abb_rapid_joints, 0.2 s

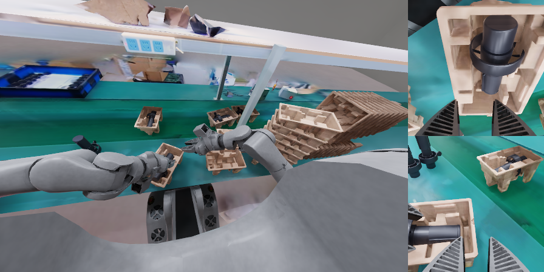R joints -87 -35 -11 -144 10 -64 31, 262 -31 163, 45 58 -68, 78 -62 -2, 35. L joints 28 74 87 -156 90 -27 -62, 195 59 159, 51 -30 -80, 53 85 2, 49. Base. Head -14 51. Camera -110 11 704, 61 -23 -76, -21 -97 12
T_ROB_R: MoveAbsJ [-87.0,-34.8,-10.7,-143.7,10.3,-64.3,31.0], vmax, fine, tool0;
T_ROB_R: g_MoveTo 34.7;
T_ROB_L: MoveAbsJ [27.8,74.0,87.2,-156.3,90.5,-26.8,-61.9], vmax, fine, tool0;
T_ROB_L: g_MoveTo 48.5;
Set_base [0.0,0.0,0.0];
Set_head [-14.2,50.7];

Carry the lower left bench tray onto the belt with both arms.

T_ROB_R: MoveAbsJ [-78.4,-35.6,-18.3,-138.7,10.6,-63.7,31.8], vmax, fine, tool0;
T_ROB_R: g_MoveTo 33.7;
T_ROB_L: MoveAbsJ [34.6,75.9,89.8,-158.5,103.3,-22.2,-60.7], vmax, fine, tool0;
T_ROB_L: g_MoveTo 46.7;
